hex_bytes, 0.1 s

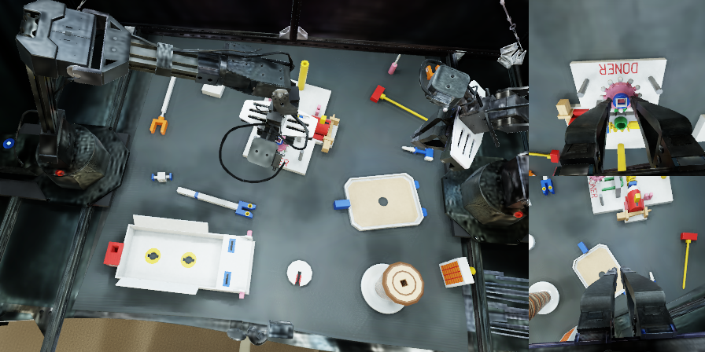R 285 591 313, -49 84 22, 42 0 91, 3. L 39 723 382, 2 100 0, -95 2 32, 21. Camera 802, 1 93 38, 100 -1 0

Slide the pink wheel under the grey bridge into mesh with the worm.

800800800800800800F658057FD821800800800FF8
